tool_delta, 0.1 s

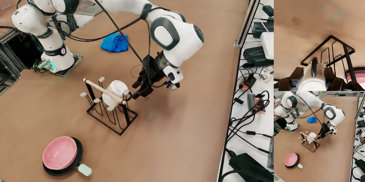R -75 617 533, -68 73 -1, 1 -1 -100, 42. Camera 739, -8 75 65, 99 11 0

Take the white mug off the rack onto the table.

R497501500500499500499
